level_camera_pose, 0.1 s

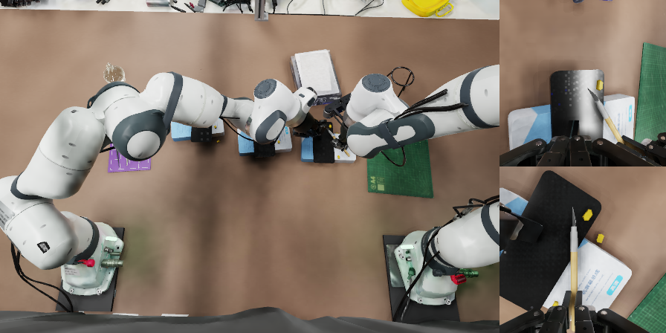R 328 1063 491, 2 100 -5, 87 0 49, 7. L 245 1073 536, 58 82 -1, 81 -58 -3, 1. Camera 1118, 0 93 36, 100 0 0
R582766373502600495587500549007 L561768384558582499581442497001

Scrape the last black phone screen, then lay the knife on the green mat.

R582766373502600495588501548000 L561770385557582499582443499000
